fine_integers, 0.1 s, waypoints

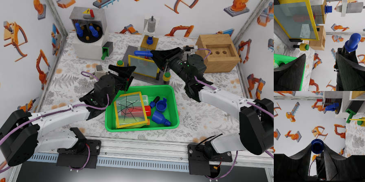R 361 -22 285, 76 66 0, 0 1 -100, 25. L 303 76 215, 93 -31 -19, 15 -17 97, 66. Camera -131 35 850, 47 1 -88, 5 -100 1
36116,-2152,28522,-14589,6720,-6645,2457,30308,7600,21530,15805,10069,9643,6627

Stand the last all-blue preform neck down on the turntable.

36104,-2228,28509,-14645,6713,-6705,1218,31295,7568,28327,13367,9963,9986,6740
